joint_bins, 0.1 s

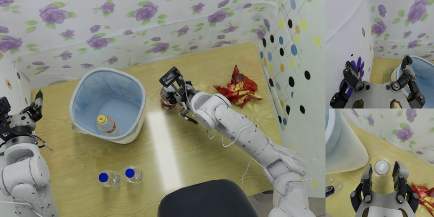R joints -48 -61 52 -104 -51 13 61, 546 -86 229, 69 38 -62, 48 -88 0, 62. L joints 58 -61 -99 -119 63 10 -71, 549 375 460, 96 7 -28, 8 -100 1, 120. Camera 197 38 1279, 25 -7 -97, -26 -96 0

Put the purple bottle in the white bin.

128 128 128 127 128 128 128 51 128 128 128 128 128 128 128 255
